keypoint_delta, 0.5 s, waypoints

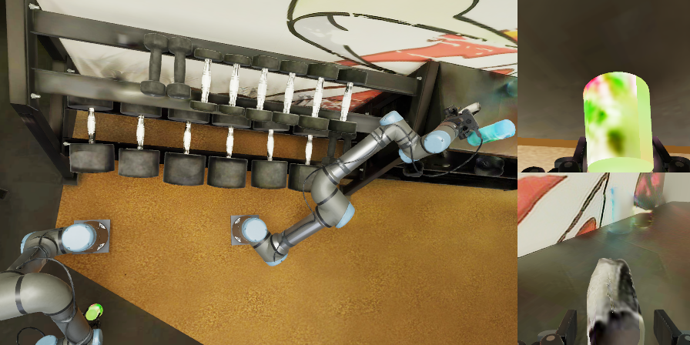R 1146 969 473, 81 28 51, 53 0 -85, 68. L -355 1699 -380, 24 79 57, -92 0 39, 53. Camera 1757, 25 95 19, 97 -26 0

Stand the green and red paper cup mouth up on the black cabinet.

R443488466501504495496504503 L506438495538500483464499515
